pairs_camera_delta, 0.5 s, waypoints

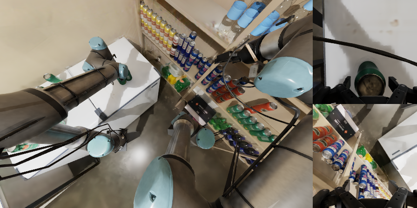R 332 -208 429, -5 -21 98, -100 5 -5, 88. L -318 -234 754, -3 27 96, -65 -74 19, 87. Camera 768, 3 -27 -96

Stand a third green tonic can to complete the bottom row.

L: position x=+2 y=-14 z=-48 rotation rx=+0.1 ry=+0.0 rz=+0.0 grip=+1
